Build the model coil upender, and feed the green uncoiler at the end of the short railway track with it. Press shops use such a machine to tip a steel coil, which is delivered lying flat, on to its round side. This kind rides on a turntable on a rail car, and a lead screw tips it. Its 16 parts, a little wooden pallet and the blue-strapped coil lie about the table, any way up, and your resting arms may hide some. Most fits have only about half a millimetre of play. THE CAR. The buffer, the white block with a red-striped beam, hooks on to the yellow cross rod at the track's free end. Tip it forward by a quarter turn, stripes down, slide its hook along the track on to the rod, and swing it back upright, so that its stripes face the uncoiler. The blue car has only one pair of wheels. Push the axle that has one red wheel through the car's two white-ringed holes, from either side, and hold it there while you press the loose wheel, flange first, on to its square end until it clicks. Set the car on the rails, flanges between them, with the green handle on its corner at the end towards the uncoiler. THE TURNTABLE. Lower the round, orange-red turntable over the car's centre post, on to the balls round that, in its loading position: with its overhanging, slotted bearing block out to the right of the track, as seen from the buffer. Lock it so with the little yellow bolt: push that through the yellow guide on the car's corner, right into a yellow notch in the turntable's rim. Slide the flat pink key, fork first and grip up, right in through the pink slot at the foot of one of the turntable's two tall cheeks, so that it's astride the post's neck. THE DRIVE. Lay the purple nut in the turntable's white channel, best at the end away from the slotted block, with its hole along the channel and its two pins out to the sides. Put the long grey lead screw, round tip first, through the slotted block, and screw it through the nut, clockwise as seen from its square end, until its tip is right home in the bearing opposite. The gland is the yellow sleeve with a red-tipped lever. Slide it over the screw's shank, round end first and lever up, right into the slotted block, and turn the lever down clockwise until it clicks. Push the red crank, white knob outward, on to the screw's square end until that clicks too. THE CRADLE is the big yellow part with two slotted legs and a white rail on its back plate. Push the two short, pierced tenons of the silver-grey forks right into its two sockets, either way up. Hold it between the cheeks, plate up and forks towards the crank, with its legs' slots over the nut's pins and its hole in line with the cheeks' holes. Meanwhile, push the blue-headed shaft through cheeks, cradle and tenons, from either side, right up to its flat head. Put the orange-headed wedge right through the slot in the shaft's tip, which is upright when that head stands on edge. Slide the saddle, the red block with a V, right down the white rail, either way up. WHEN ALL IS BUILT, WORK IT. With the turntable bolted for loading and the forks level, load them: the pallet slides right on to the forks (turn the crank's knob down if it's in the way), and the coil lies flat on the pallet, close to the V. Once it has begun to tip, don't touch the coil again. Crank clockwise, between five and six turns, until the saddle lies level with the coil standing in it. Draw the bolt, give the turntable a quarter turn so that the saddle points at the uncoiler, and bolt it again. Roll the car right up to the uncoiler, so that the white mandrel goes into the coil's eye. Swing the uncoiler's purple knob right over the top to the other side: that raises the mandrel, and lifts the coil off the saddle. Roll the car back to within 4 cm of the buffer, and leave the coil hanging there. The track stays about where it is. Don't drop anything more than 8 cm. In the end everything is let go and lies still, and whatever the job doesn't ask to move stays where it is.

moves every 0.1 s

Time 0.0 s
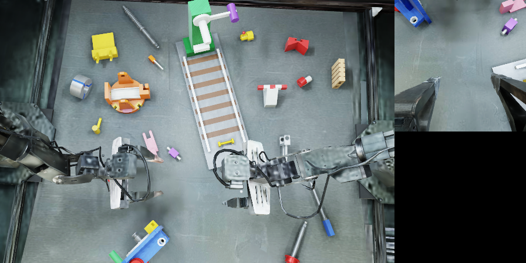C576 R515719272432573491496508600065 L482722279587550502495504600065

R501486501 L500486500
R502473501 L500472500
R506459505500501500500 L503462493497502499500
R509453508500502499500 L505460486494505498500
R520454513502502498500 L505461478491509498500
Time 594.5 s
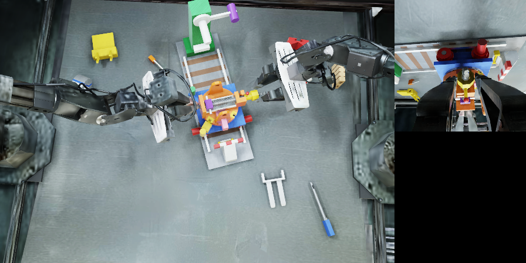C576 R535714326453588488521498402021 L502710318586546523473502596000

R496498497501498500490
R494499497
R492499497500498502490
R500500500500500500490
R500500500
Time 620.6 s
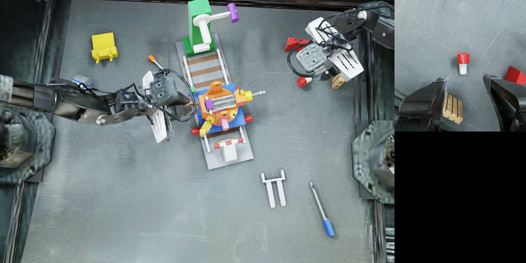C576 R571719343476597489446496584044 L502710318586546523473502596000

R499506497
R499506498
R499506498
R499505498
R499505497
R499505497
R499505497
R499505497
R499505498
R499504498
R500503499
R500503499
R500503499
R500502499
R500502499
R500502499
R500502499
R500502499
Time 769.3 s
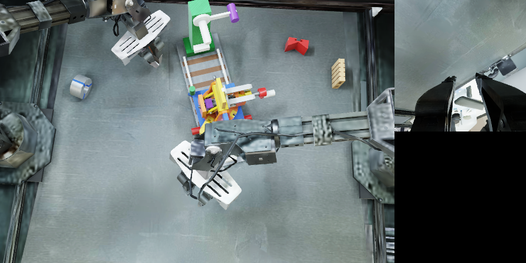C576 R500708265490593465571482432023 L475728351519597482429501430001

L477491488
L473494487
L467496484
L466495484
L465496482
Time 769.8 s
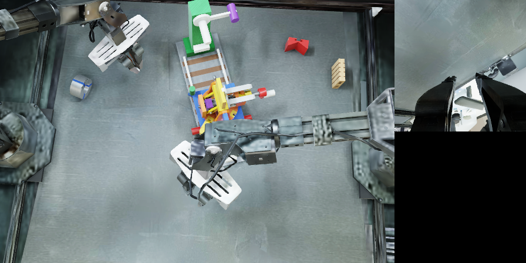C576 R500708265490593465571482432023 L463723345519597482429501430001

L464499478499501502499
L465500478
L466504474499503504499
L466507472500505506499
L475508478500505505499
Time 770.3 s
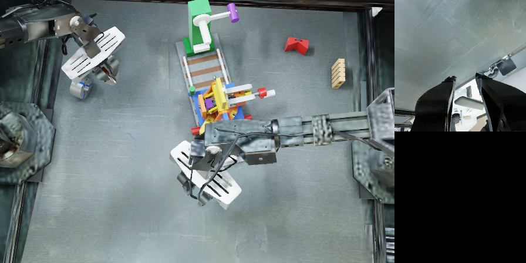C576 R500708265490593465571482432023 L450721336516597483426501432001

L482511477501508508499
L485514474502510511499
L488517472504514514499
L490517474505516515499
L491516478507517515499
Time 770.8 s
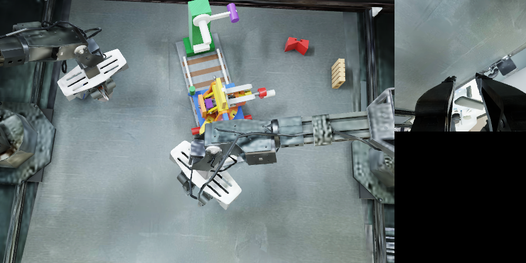C576 R500708265490593465571482432023 L446724326500599490416495446001

L491516480508517515499
L492515482510517515499
L493514484511517514499
L495512486512517512499
L496510488513517511499
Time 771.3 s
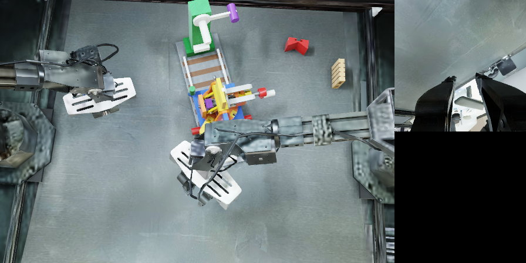C576 R500708265490593465571482432023 L446727319485598509407489466001

L499509489514517509499
L500508490515517508499
L503506490515517506499
L504505490515518505499
L506503489516518503499
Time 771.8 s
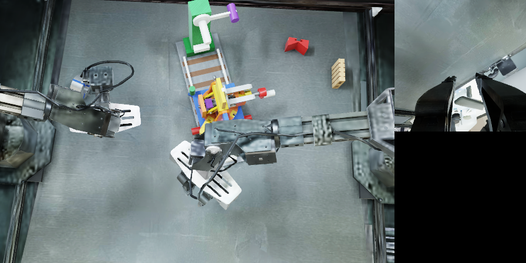C576 R500708265490593465571482432023 L449728314486593535401490487001

L508503489516518502499
L509502487516518501499
L510501486515518500499
L512500483515518498499
L513499482515518497499
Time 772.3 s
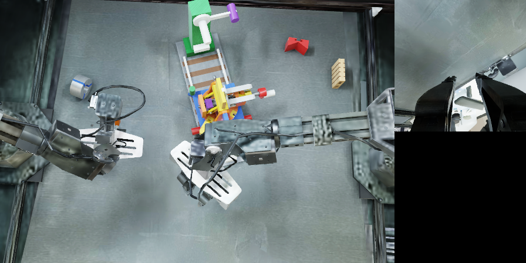C576 R500708265490593465571482432023 L455726306503584555401496511001

L513498479514518496499
L514497477513518495499
L515496474512519493499
L515496472512519492499
L513495469511519492499
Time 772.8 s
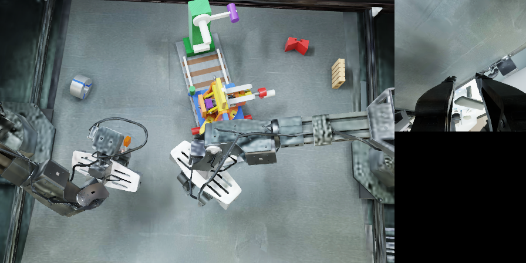C576 R500708265490593465571482432023 L462722293530572563407507537001

L512495467510519491499
L512495465509518491499
L511496464509518491499
L507498477507512495499
L512499476505510496499
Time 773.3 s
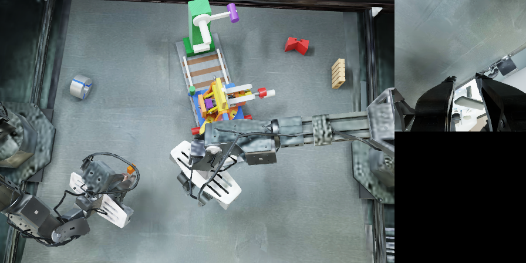C576 R500708265490593465571482432023 L467719279553561558420515558001

L518500474504509495499
L515501477504508496499
L520503479503506498499
L528506480503504499499
L529508483503503499499
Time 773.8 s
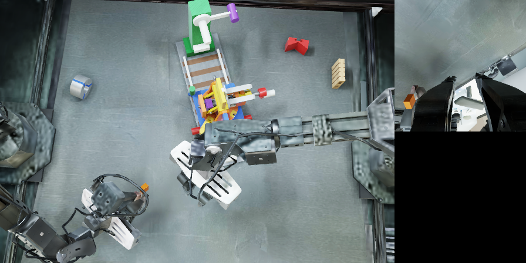C576 R500708265490593465571482432023 L475718268562557554426519565001

L533510487503502500499
L536511490503501501499
L535511492503500501499
L531511495
L527511497
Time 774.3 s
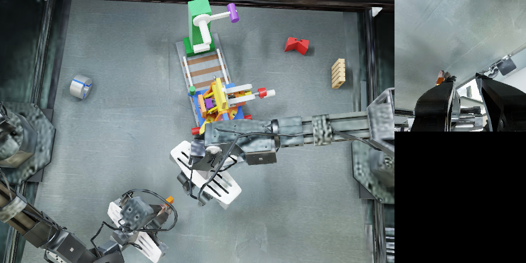C576 R500708265490593465571482432023 L489721262563556554427519565001

L523510498
L520509499
L516508500
L513507502
L512506502
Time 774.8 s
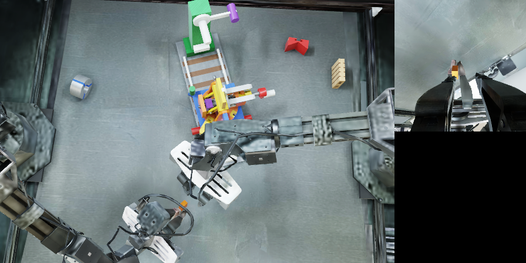C576 R500708265490593465571482432023 L495723260563556554427519565001

L510506502
L510506503
L510506503
L509505503
L506504503
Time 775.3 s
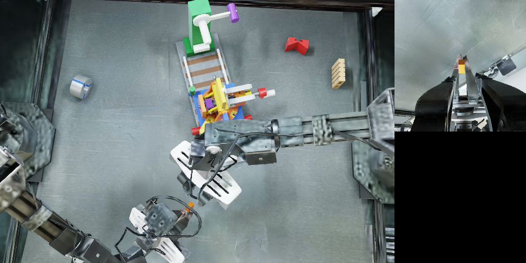C576 R500708265490593465571482432023 L499724259563556554427519565001

L503504504
L502503504
L502503503
L502504504
L502504504
L502504504
L502504504
L502503503
L502503504
L502503504
L502503504
L502503504
L501504504
L501503503
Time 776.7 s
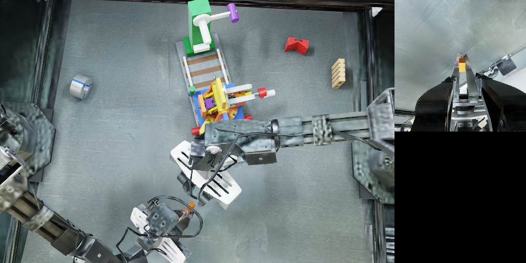C576 R500708265490593465571482432023 L499725260563556554427518566001

L502502503
L501502503
L501502503
L501502503
L501502502
L501502503
L501502502
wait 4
R499505499499501500500
R497509500498501499500
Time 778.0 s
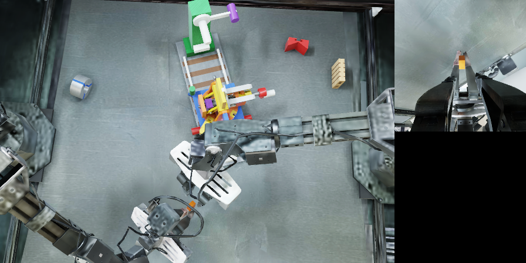C576 R499708265490593465571482432023 L499725260562556555427517566001

R498509499
R498511500
R497511500
R497512501498500499500
R498508501
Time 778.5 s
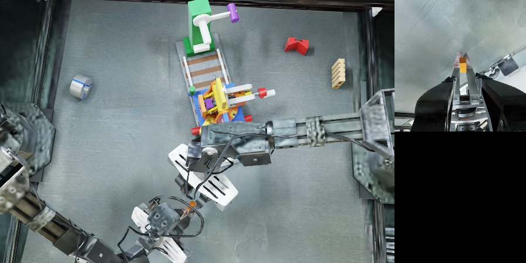C576 R499711264491592463571480433023 L500725260562556555427517566001

R498508501
R499510501
R499511500
R500510501
R502507501
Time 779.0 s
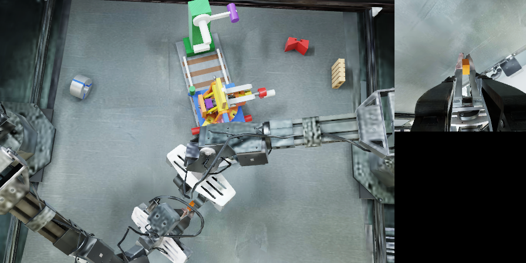C576 R498713263490592462571480432023 L500725260562556555427517566001

R502506501
R502505501
R502505500
R501504501
R502505501
R502505500
R502505501
R502505501
R502505501
R502505501
R502504500
R501504501
R501504501
R501504500
R501504501
R501503501
R501503501
R501503501
R501503501
R501503500
R501503500
R501502501
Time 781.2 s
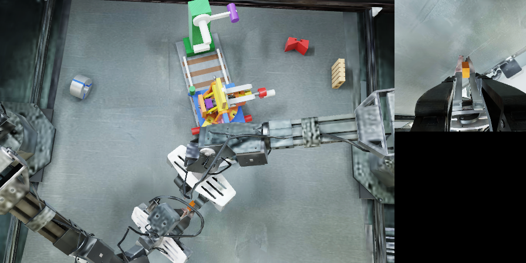C576 R498714263491592462571479433023 L500725260562556555427517566001

hold
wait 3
R499504499
R499507498
R500508498
R500508497
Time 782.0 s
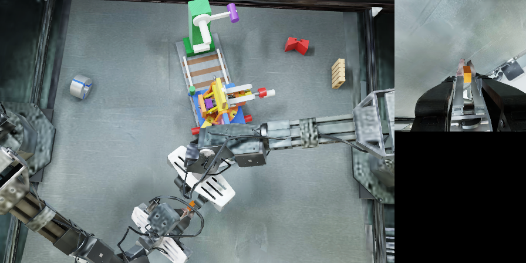C576 R498717263491592462571479432023 L500725260562556555427517566001

R500508496501500500500
R500508495
R500506495
R500504495
R501501496
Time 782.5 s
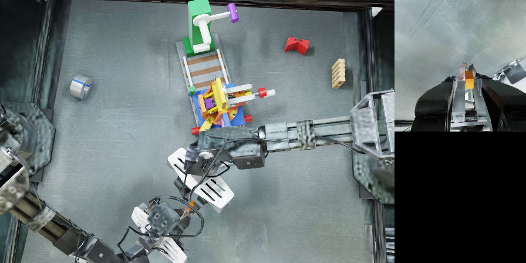C576 R498719263491592462570479432023 L500725260562556555427517566001

R501501497
R500500497
R501500496
R501499496
R501499496
R500500497
R501500496
R501500496
R501500496
R501500498
R500499496
R500500497
R501499498
hold
R500500498
R500500498
R500500498
R500499498
hold
R500499498
R500499498
hold
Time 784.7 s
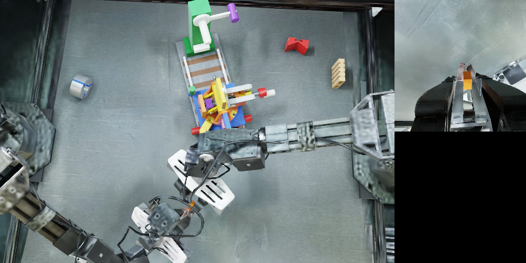C576 R498719262491592463571480432023 L500725260562556555427517566001

hold
hold
hold
R500499499500500500477
R500499498500500500477
R500499498500500500489
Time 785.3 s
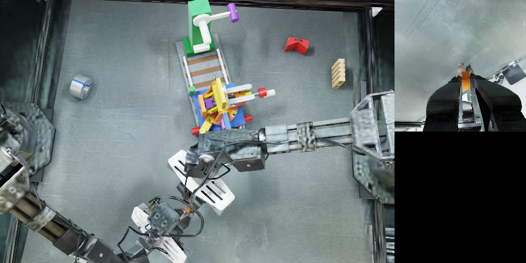C576 R498719262491592463571479432009 L499725260562556555427517566001

R499499499500500500492
R499498499500500500492
R499498500500500500492
hold
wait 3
L500500500500500500515
